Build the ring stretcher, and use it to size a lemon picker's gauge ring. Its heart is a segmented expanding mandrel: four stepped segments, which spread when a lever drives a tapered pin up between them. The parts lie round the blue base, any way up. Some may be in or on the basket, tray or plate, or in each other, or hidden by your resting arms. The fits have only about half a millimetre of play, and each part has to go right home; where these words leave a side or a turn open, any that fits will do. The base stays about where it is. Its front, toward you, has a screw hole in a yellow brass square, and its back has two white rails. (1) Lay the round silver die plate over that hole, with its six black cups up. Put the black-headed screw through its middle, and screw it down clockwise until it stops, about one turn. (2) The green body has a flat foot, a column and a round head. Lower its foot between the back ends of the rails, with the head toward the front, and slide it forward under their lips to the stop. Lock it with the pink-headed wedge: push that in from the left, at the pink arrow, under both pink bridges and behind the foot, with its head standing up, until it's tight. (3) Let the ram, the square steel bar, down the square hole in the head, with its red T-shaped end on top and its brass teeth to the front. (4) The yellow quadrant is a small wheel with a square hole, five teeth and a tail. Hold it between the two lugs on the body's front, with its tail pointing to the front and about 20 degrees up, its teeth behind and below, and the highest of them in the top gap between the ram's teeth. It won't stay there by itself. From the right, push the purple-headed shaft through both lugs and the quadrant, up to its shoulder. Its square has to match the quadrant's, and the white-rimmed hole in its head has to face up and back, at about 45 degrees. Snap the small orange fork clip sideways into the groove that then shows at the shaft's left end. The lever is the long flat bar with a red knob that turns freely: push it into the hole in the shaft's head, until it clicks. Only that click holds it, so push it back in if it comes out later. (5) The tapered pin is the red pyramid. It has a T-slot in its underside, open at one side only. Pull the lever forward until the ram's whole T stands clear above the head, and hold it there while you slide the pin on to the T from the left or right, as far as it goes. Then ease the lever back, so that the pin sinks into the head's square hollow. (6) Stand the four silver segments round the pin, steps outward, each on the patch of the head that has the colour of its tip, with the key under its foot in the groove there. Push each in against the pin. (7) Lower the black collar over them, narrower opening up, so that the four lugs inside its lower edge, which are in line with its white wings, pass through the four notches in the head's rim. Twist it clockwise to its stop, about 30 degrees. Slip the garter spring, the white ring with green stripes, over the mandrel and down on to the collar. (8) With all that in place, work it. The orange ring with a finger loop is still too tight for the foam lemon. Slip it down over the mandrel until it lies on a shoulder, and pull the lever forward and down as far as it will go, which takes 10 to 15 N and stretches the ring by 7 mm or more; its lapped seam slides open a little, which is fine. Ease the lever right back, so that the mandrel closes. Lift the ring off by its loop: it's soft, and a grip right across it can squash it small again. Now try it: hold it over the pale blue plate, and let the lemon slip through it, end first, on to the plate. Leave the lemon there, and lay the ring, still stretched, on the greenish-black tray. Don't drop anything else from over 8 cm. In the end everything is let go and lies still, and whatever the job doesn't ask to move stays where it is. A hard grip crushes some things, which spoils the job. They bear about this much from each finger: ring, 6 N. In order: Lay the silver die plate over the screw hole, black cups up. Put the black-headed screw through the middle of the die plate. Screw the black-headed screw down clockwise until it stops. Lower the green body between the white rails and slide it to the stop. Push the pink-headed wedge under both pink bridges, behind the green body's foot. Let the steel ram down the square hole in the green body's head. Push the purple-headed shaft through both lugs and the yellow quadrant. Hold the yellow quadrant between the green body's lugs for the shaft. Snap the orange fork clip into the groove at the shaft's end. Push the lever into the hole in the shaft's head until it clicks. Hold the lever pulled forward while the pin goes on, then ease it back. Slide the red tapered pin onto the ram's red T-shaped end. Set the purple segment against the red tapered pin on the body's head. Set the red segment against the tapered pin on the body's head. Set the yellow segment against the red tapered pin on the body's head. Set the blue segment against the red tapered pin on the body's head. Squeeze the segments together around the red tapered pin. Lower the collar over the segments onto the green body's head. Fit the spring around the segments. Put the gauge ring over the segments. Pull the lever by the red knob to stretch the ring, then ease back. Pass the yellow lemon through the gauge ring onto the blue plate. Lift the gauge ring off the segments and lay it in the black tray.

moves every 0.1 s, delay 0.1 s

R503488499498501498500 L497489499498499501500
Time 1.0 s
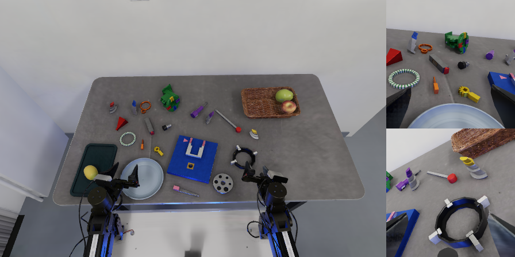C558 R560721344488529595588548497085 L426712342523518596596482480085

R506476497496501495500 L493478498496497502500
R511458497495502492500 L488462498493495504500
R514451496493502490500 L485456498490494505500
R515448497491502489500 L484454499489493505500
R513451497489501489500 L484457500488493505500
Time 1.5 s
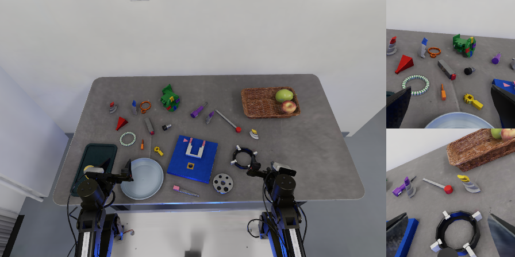C558 R564703343494537593592539490085 L421696342516528595598484488085

R513453498489500490500 L484460501487493505500
R514454498489500490500 L483460501487494505500
R513456500489500491500 L483463502487494504500
R513459501488499491500 L483464502487494504500
R514462502488499492500 L483467503487495504500
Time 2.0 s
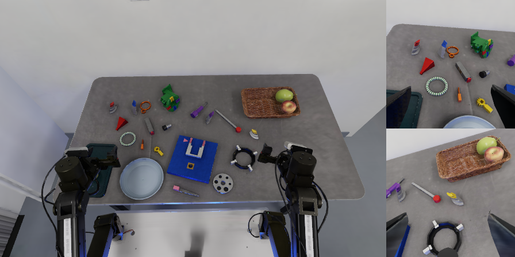C558 R571678343503551586596523484085 L414674343504545589599489501085

R514464502488499493500 L482469503487495504500
R514467502488499494500 L482473504486495503500
R515469503488499494500 L482475504486495503500
R515473503488498495500 L482479504486495502500
R515476503488498495500 L482482503487495502500
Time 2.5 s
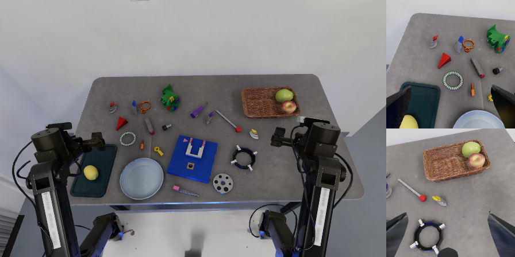C558 R578659346509564576598509480085 L405657346494561579599495511085

R514482502489498496500 L482486502487496502500
R515485502489498497500 L482489502487496502500
R511491500491498498500 L487495500490498501500
R506497500494498499500 L492499499492499500500
R501500498497498500500 L497500498496500500500
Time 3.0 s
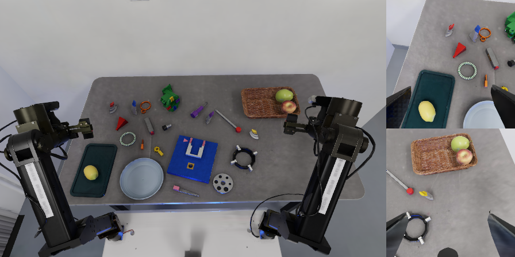C558 R585651348512574566598500481085 L397651348488573567598500518085

L499502499
L499502500
hold
hold
R489505503498498501500 L510504502498502499500
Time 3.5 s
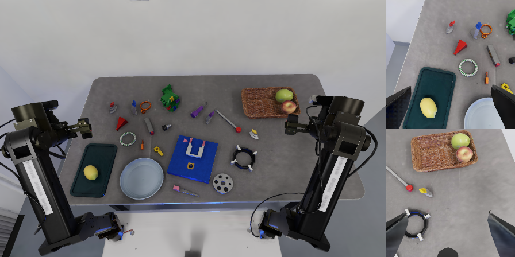C558 R586650348512575565598500482085 L397651348488575565598500518085

R478508506497496502500 L521507504497504499500
R469510505496495502500 L531510504496505498500
R466510503497495501500 L534512503496505499500
R469508502497496501500 L531510502497504499500
R470507501498497501500 L531508500498504499500
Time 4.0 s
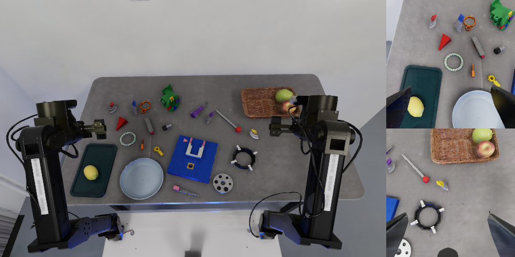C558 R572654349503578562600501494085 L410654349496578563600499508085

R468508500498496500500 L533508499499505499500
R470507498499496500500 L532507499499505500500
R470505496500496500500 L531506497500504500500
R468505495501496499500 L533506495500505500500
R471504495501497499500 L530506494500504500500
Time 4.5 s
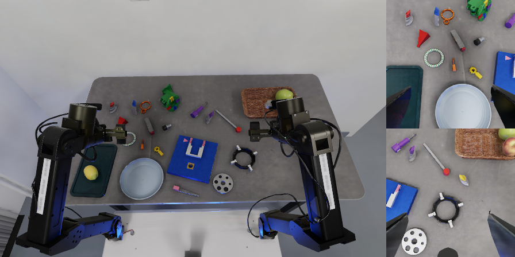C558 R556658348496581559600501505085 L427658348503579561600499496085

R472503493502497500500 L530504492501504500500
R470503490503496500500 L531504489502505501500
R472502490503496500500 L529503489502505500500
R477501491503498500500 L523503490503503500500
R482500492503498500500 L519502492503502500500
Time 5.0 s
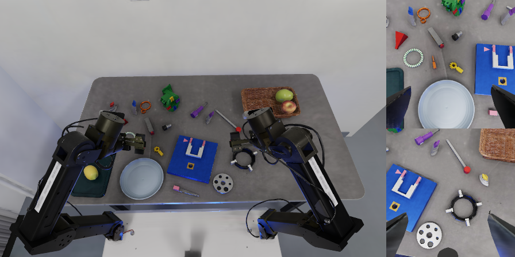C558 R541661343490580560599500517085 L442660343509579561599500485085

R486500493503499500500 L515501493502502500500
R489499495503499500500 L512500495502501500500
R492499496503500500500 L509501496502501500500
R494499497 L507501497
R497498499502501500500 L505500498
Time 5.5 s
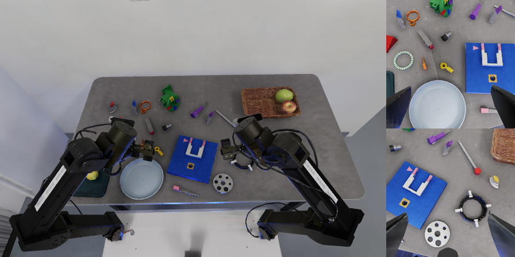C558 R534661339487578561598500522085 L449661339512577562598501480085

R497499499502501500500 L504500498501500500500
R496499498502500500500 L504500498
R495499498502500500500 L505500497501501500500
R496499498503500501500 L504500497
R498499499 L502501499
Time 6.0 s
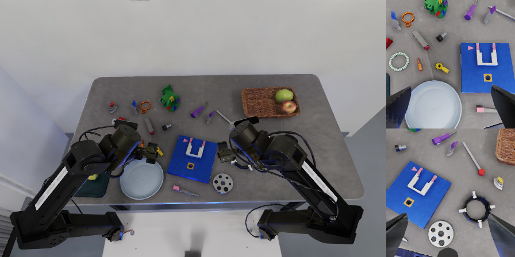C558 R531661337485578561597500524085 L452661337514577563597500478085

R501498501
R502498502
R502498502
R502498502
R502498502
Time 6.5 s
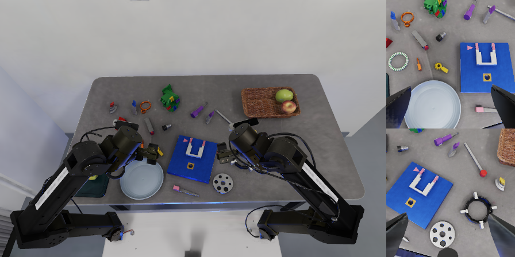C558 R530661337484577562597500525085 L452661337514576563598500478085

R502498502
R502498502
R501499502
hold
hold
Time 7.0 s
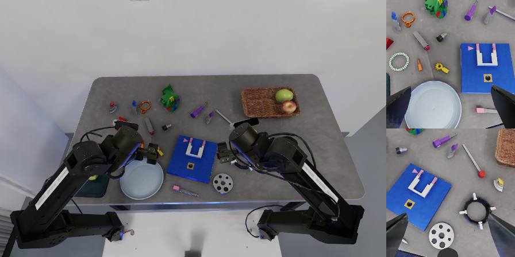C558 R531661337485576563597500524085 L452661337514576563598500478085

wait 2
R495511502497498497500
R489522503495495494500
R484532504492492492488
R483535503491491492488
R484535503491491493493
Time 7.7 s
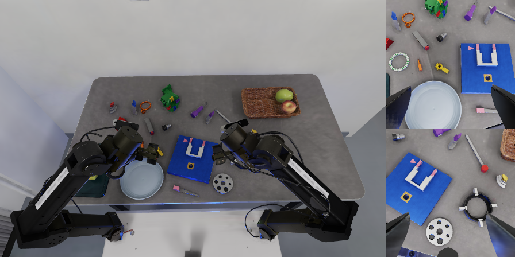C558 R527670338488581557596494528078 L452661337514576563598500478085

R486536501491490494491
R487537500491490494492
R487537500491490494495
R488538499490490494491
R490538497490490495491
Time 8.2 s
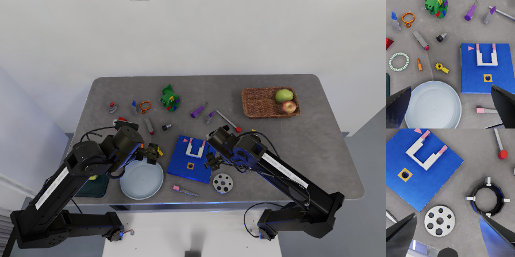C558 R522687339492590544590488541065 L452661337514576563598500478085

R492538496490490495495
R494523497493494497500
R495524496493494497494
R497531494492492497494
R497539492489491496500
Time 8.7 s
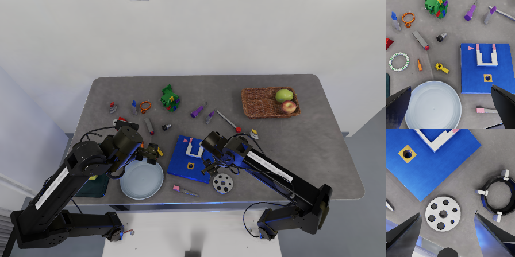C558 R520702337495595531584487552055 L452661337514576563598500478085

R498538490489491497500
R499538488489491497500
R500537488489491497500
R499523492492493499500
R500519492493494500500
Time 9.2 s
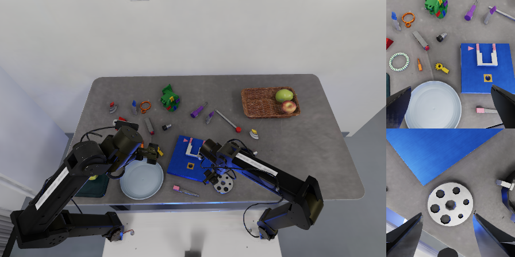C558 R521719333499599515577491563053 L452661337514576563598500478085

R501519490493495500500
R502521489492495499500
R501517491493495499500
R500513492494496500500
R500511493495497500500
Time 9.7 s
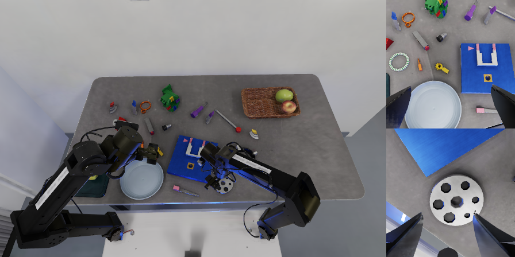C558 R522728330500600507573495568053 L452661337514576563598500478085

R500508495496498500500
R501507495497498500500
R501507494496497500500
R501507493496497500500
R500507494496498500500
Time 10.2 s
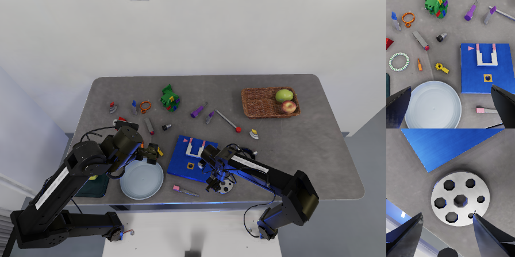C558 R523731328501600504571497570053 L452661337514576563598500478085

R500506494496498500500
R500504495497498501500
R500502496
R499500497
R499499498
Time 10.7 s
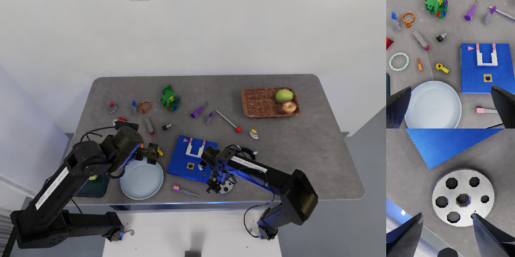C558 R523733327501600502570498571053 L452661337514576563598500478085

R499499497
R499499497
R499499497
R499500497
R499500497
R499499498
R500500498
R500500498
R500500498
R500500497
R500500498
R500500498
R500500498
R500500497
R500500497
hold
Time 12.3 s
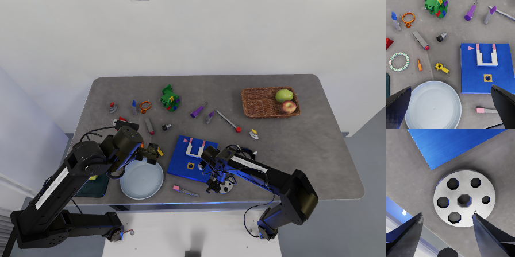C558 R523733327500600501570499572053 L452661337514576563598500478085

hold
R500507498498500500495
R501515498498500499495
R501521498
R500523500
R499522501
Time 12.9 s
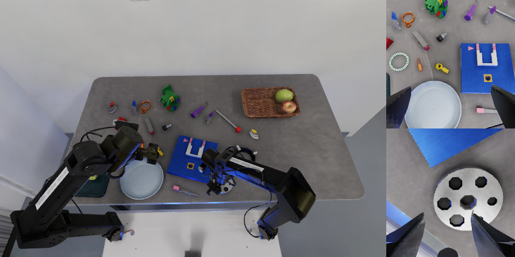C558 R524738326502600499570500572049 L452661337514576563598500478085

R499521501
R499516501
R499512501
R499506501
R500503501
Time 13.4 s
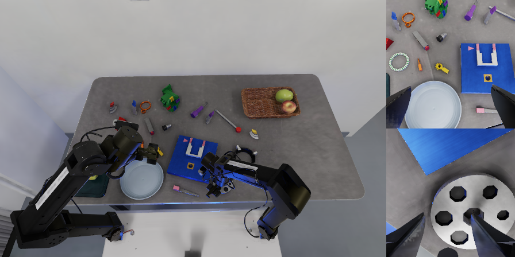C558 R523746326501600499570500572049 L452661337514576563598500478085

R500501501500501500460
R500502500500501500460
R500502499499501500464
R500502500499501500464
R500501500500500500464
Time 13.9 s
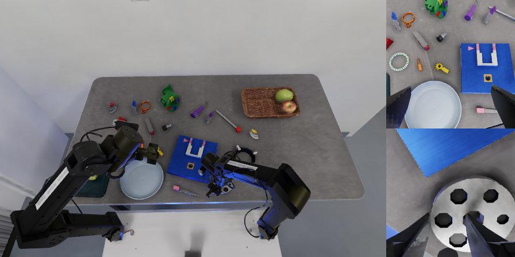C558 R523746326501600499570500572037 L452661337514576563598500478085

R500494500
R500487500
R500477500
R501471500
R502477499
R502485498
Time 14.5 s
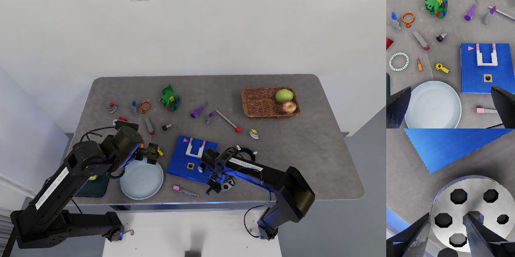C558 R523738327500600500570500572037 L452661337514576563598500478085

R502494498
R500497499
R500498500
R500498500
R500498501
R500498501
R499498501
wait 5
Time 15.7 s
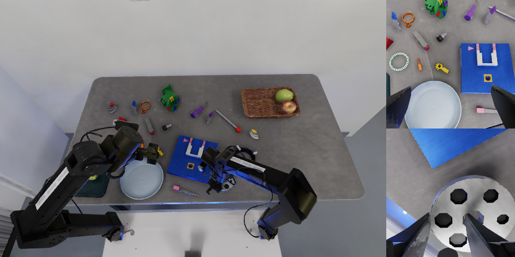C558 R523735327500600499569500572037 L452661337514576563598500478085

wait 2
R490497507500496500490
R480494514500492500490
R472494519500487500490
R470495520500485500490
R472496518500485499490
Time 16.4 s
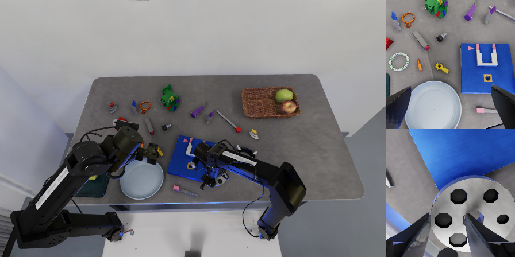C558 R514733332500600500562500578037 L452661337514576563598500478085

R471498517500484499490
R469499517500484499490
R471501516500485499490
R474503514500485499490
R477505511500487499490
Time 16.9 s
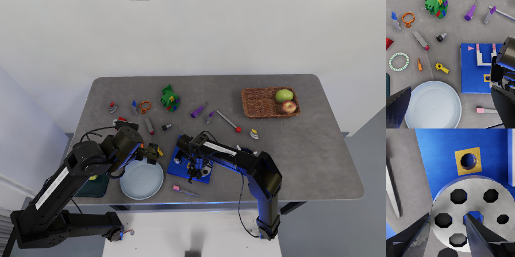C558 R499732340499600500543500590037 L452661337514576563598500478085

R480506509500488499490
R484505507500490499490
R491504504500494499490
R495507503500496498490
R496509502500496498490
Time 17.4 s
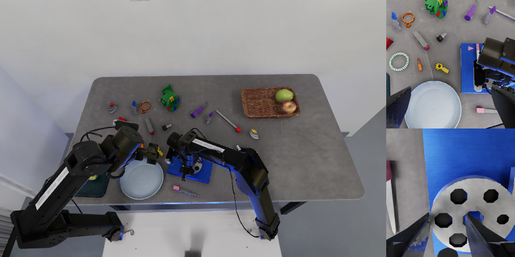C558 R491733344499600500531500595037 L452661337514576563598500478085

R496510502500496499490
R496509502500497500490
R495508503501497500490
R496507503
R497507502
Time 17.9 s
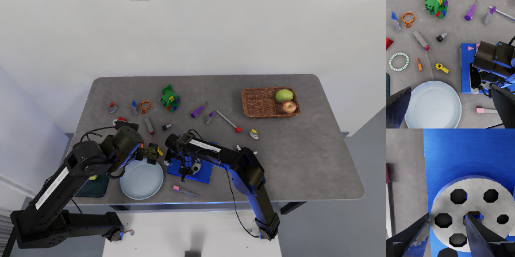C558 R490736344501600500527500596037 L452661337514576563598500478085

R499508502
R500507502
R500506501
R500504501
R500504501
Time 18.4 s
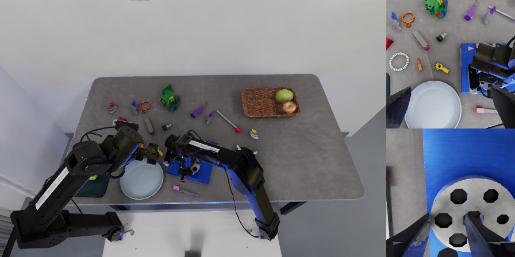C558 R489738344501600500527500596037 L452661337514576563598500478085

R500503501
R501503501
R501503501
R501503501
R500503501
R501503501
R500503501
R500503501
R500502501
R500502501
R500502500
R500502501
R500502501
R500502501
R500502501
R500502501
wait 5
R501500501
hold
R501500502
hold
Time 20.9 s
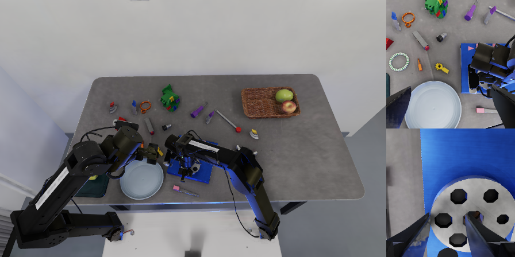C558 R489738345501600500526499597037 L452661337514576563598500478085

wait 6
R500502500
R500503500499501500490
R499504500
R499504500
R499502500
hold
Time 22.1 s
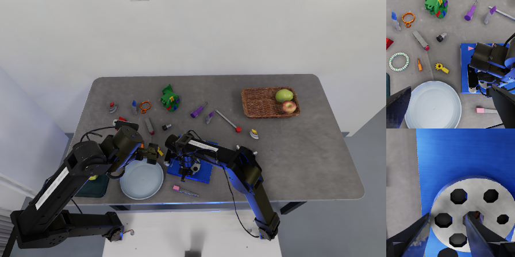C558 R489740345502600500526500597037 L452661337514576563598500478085

hold
hold
R500501499500500499514
R500500499500500499513
R500500499500500500512
hold
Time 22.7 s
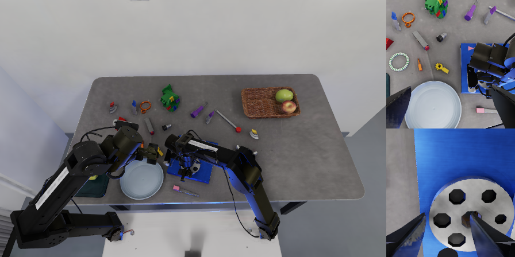C558 R489740346502600501526499597048 L452661337514576563598500478085

R500501498
hold
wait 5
R499493499 L504502504499497498500
R499486499 L507505508497494495500
R500475500 L512510514494489491493
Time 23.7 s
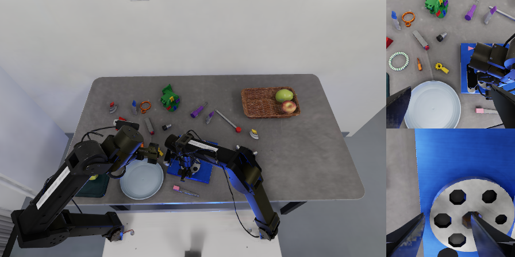C558 R489739346501600501526499597049 L453662338513577563598499480085

R502469499 L515512517492486488493
R511467504500504501500 L516514519491484488492
R520469509500507502500 L516513519492484487495
R518480509500507502500 L510508512495489491500
R520485510501508503500 L508507511496490492500
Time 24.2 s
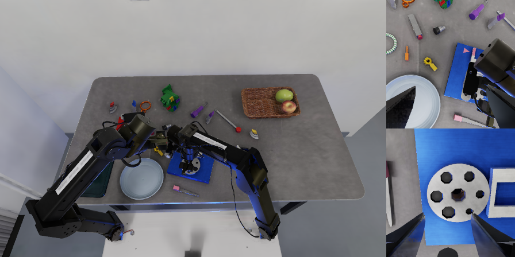C558 R492725349499600502531499595049 L458668346512582556599484503075

R525485510501510504500 L508508512495489492500
R529482514502511505500 L509510514495489492500
R530481514503512505500 L509511514494489491492
R530483512503512505500 L508511515494488491492
R529484511504512505500 L508511515495489492495
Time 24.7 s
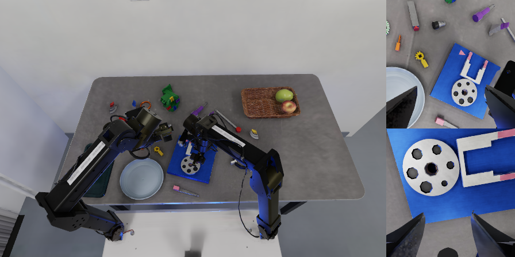C558 R505718354493600505546499589049 L462673352512585552594474521070

R530484510504512505500 L508511515495488492500
R531483508504512506500 L507512516495488491500
R530484507504512505500 L506512515494488492500
R531485505505512505500 L505513515494488492492
R532485503505512506500 L505514516494487492492
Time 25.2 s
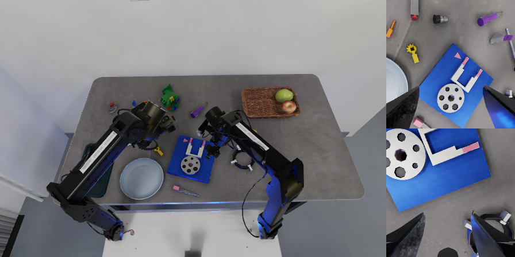C558 R520710357487598513563498578049 L464679359513587547584466541066

R529486503505512505500 L505512515495488493500
R529486502505512505500 L505514516495488492500
R531487500506513505500 L504515517494487491500
R528488500506511505500 L503513515495489493500
R528487498506512505500 L503515515494488493493
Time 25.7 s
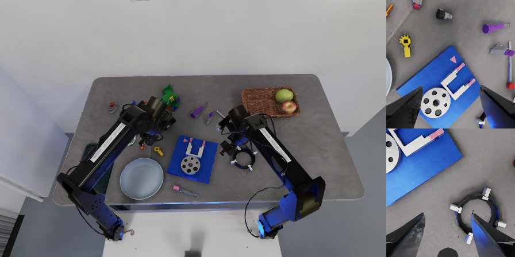C558 R535704357483596523577498564049 L465685367514589543570461560060

R531488495506513505500 L503515517494486492493
R526489496506511504500 L501514515495488493495
R526490494507511504500 L501515515494488493495
R529490492508513504500 L501517517493486492500
R524491494507511503500 L500516514494489494500
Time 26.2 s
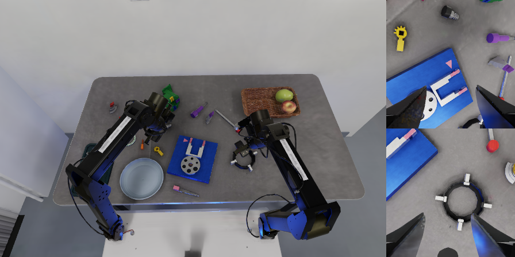C558 R548700354483592535588498548049 L466692374516591538553460575051

R523491493507512503500 L500516514495488493500
R528492489508514504500 L499518517494486492500
R522492491507511503500 L499517514494489494500
R519494491508510502500 L498518514493488494495
R521495488508512503500 L498518517493485492495
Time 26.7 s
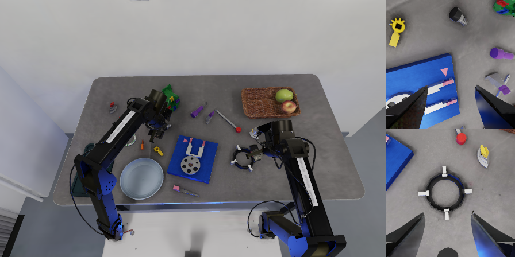C558 R560697349487588546595499530049 L465700381518593533533463587049

R520494489508511502500 L495525520492482491500
R512495495506507501500 L494526520492481491500
R505497500504503500500 L494526519492481491500
R502497501 L493527519491482491500
R501497502 L492528518490482491500
